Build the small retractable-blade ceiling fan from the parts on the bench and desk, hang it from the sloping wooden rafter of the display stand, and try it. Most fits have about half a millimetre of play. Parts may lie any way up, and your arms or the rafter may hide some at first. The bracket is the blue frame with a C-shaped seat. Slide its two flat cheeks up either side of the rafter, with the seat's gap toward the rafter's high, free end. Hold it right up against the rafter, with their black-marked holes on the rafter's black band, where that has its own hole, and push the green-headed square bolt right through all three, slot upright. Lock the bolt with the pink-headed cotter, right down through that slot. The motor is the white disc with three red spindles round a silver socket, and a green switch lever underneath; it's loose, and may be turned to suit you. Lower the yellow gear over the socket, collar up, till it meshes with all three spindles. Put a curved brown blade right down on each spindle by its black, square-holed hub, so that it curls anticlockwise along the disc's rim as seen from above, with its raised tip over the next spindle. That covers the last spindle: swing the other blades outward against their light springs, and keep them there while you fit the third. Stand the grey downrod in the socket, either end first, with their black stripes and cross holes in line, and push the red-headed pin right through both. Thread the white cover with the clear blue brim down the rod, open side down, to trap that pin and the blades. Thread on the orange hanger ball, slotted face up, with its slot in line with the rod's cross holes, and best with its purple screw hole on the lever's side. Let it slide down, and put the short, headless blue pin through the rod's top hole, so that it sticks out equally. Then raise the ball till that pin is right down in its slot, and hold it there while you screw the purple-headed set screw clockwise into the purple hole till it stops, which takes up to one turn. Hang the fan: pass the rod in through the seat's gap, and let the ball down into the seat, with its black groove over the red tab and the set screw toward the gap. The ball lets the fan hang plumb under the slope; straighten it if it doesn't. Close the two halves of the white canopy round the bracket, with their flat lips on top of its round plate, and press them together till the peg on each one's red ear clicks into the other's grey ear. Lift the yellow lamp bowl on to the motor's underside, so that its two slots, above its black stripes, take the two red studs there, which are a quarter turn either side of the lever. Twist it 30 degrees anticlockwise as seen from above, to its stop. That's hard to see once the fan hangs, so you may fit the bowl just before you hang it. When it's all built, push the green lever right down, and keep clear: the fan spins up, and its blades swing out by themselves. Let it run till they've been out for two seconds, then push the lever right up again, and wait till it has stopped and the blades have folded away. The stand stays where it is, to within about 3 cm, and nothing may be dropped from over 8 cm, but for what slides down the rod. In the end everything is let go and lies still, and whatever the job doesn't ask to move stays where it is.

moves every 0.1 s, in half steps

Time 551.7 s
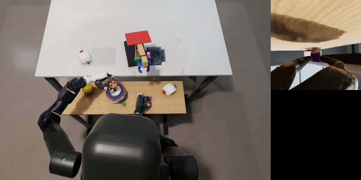C568 R523786351578542547450495587016e546760270 L467746360580552469537498593046e389730300

R498504494
R498502496
hold
hold
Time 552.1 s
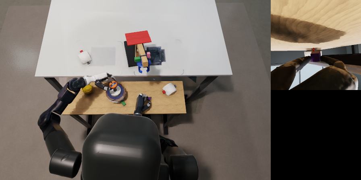C568 R523787351578542547450495587016e546760269 L467746360580552469537498593046e389730300

hold
R502476500500498506490
R506452498501496514490
R512436497503494528490
R524436493504494534490
